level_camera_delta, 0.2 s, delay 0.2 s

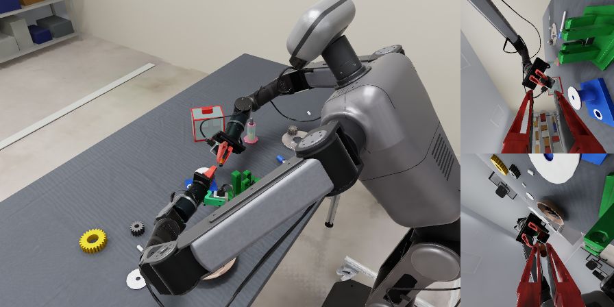R -27 755 910, -31 29 -90, 78 63 -6, 11. L -55 753 839, 45 6 89, -16 99 2, 29. Camera 906, 0 63 78, 100 0 0

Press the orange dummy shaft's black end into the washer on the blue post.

R500505501526482532489 L502500501500500499501
